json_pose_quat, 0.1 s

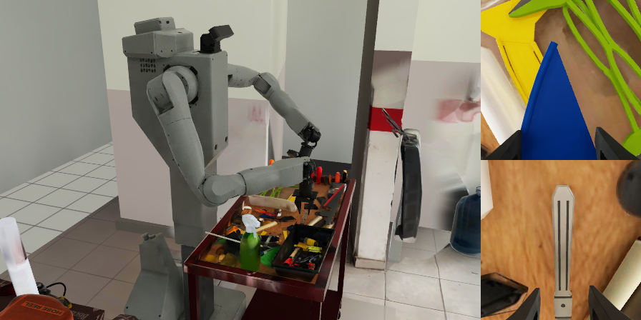R 512 33 40, 0 2 -100, 100 3 1, 35. L 419 284 107, -23 -41 -88, -86 51 -1, 52. Base. Head 0 58. Camera 813 -1666 903, -31 89 -34, 94 33 0
{"right": {"position": [0.512, 0.033, 0.040], "rotation": [0.007, -0.698, -0.716, -0.010], "gripper": 0.035}, "left": {"position": [0.419, 0.284, 0.107], "rotation": [0.208, 0.477, -0.845, 0.124], "gripper": 0.052}, "base": [0.000, 0.000, 0.000], "head": [0.000, 1.009]}

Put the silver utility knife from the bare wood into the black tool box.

{"right": {"position": [0.510, 0.033, 0.027], "rotation": [0.006, -0.697, -0.717, -0.007], "gripper": 0.036}, "left": {"position": [0.395, 0.268, 0.104], "rotation": [0.213, 0.465, -0.850, 0.123], "gripper": 0.044}}
